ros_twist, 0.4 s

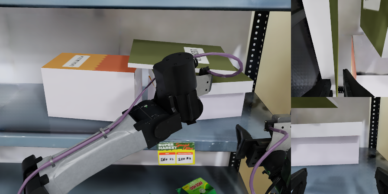R 258 -241 442, 95 17 25, 17 -98 -1, 80. L 316 -18 569, 98 20 7, 7 4 -100, 11. Camera -355 19 802, 91 2 -42, 2 -100 1

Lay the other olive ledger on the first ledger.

right_twist: {linear: {x: 0.000, y: 0.000, z: 0.000}, angular: {x: 0.00, y: 0.00, z: 0.00}}
right_gripper: {position: 0.080}
left_twist: {linear: {x: 0.045, y: -0.109, z: -0.031}, angular: {x: 0.00, y: 0.04, z: 0.09}}
left_gripper: {position: 0.000}
